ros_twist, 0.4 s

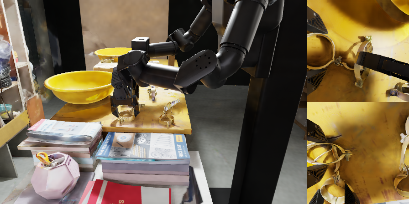R 424 -34 24, 10 36 -93, 23 90 38, 46. L 439 68 15, -1 -50 -87, -100 -5 4, 73. Camera 291 1002 459, 3 -93 -37, -100 -3 1

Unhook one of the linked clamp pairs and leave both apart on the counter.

right_twist: {linear: {x: 0.003, y: -0.004, z: 0.028}, angular: {x: -0.09, y: -0.08, z: 0.05}}
right_gripper: {position: 0.001}
left_twist: {linear: {x: 0.005, y: -0.001, z: 0.011}, angular: {x: 0.01, y: -0.02, z: -0.07}}
left_gripper: {position: 0.033}
